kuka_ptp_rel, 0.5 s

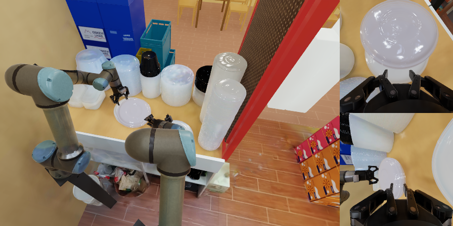R joints -55 -130 -115 22 131 -121, 511 104 76, 7 85 -52, -5 -52 -85, 35. L joints -64 -108 -112 -54 83 -58, 536 379 50, -1 -14 -99, -100 9 0, 70. Camera 84 -403 1011, 49 37 -79, 62 -78 2

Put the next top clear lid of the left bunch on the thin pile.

R: PTP_REL {A1 1.01, A2 -1.54, A3 1.15, A4 0.97, A5 -0.73, A6 0.91}
R: GRIP(34.6)
L: PTP_REL {A1 -1.88, A2 1.09, A3 -0.66, A4 1.15, A5 2.64, A6 -2.07}
L: GRIP(69.8)
